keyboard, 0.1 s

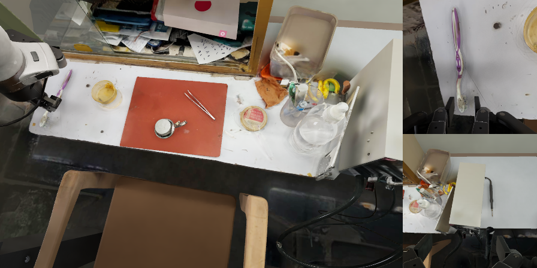R 328 213 17, 8 88 46, 98 2 -19, 89. L -473 519 251, -35 94 5, 88 34 -33, 32. Camera 594, -10 95 29, 99 10 0

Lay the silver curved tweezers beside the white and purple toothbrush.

L> a1 f1
